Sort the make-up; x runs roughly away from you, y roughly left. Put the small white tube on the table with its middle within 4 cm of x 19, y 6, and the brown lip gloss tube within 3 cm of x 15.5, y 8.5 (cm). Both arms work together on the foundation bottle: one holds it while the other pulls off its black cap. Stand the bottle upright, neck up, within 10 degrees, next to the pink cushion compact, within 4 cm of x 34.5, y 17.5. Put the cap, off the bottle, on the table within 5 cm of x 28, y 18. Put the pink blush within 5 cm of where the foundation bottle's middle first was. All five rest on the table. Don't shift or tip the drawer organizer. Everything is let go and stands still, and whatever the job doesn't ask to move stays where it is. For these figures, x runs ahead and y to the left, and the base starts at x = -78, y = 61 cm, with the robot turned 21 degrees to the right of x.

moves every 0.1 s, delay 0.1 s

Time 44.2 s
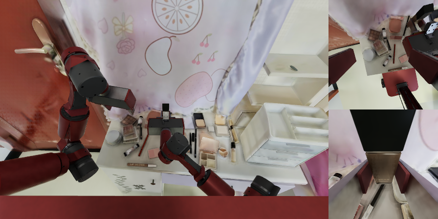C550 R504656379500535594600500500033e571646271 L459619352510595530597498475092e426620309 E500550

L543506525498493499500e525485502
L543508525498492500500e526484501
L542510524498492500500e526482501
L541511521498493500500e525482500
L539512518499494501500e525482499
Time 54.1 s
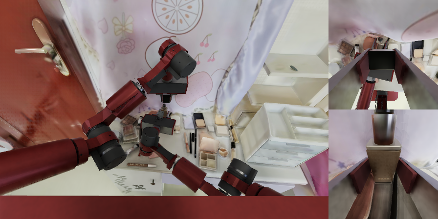C550 R502667389523533591597499475043e550632279 L504630378499597526600500501033e454596311 E500550

hold
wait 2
R498493493
R497486487
R495480480
R494475476
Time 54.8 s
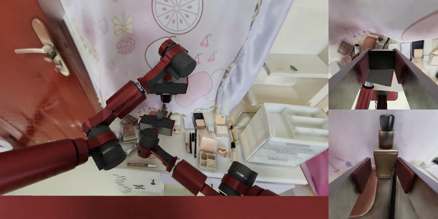C550 R500663385523533592597499476040e550633277 L504630378499597526600500501033e454596311 E500550

R494478478
R496483483
R498491491
R499498497
hold
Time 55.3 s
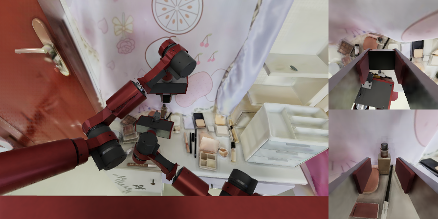C550 R498655377523533592597499476040e551636272 L504630378499597526600500501033e454596311 E500550

hold
R502499500e501501500
R507499499e505503499
R513500496499501501500e510507497
R520501494499502502500e514510495
R526501491499502502500e519513493
R532502488498502502500e524516491
